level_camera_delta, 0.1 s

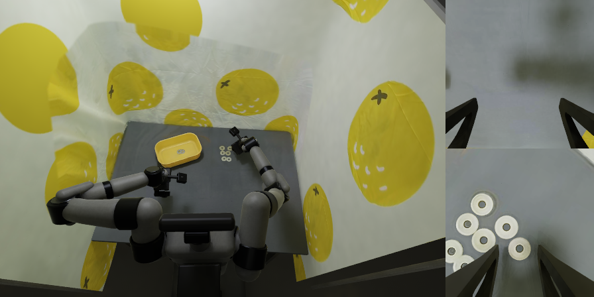R 103 1131 765, -34 85 41, 77 -1 64, 43. L -249 1039 468, -2 100 1, 6 1 -100, 89. Camera 1167, 2 83 55, 100 -2 0

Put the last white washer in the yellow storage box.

R500501499500500500502
